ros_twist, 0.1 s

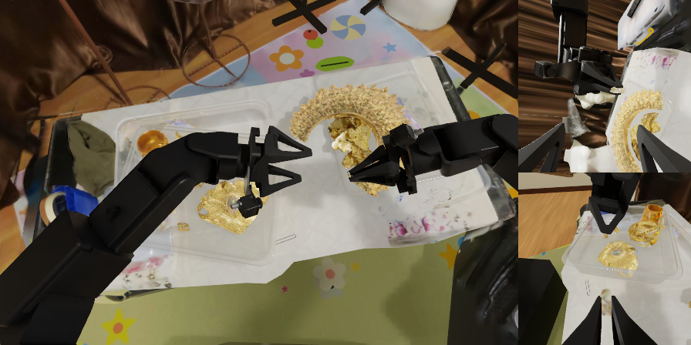R 603 -54 193, -13 92 -36, 99 13 -4, 9. L 600 48 238, 2 -97 -22, -26 21 -94, 65. Base. Camera 351 78 735, 43 7 -90, 3 -100 -6

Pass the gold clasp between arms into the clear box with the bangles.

right_twist: {linear: {x: 0.016, y: 0.017, z: 0.087}, angular: {x: 0.53, y: 0.25, z: -0.23}}
right_gripper: {position: 0.000}
left_twist: {linear: {x: 0.022, y: -0.089, z: 0.065}, angular: {x: -0.39, y: -0.19, z: -0.01}}
left_gripper: {position: 0.066}
cmd_vel: {linear: {x: 0.000, y: 0.000}, angular: {z: 0.00}}
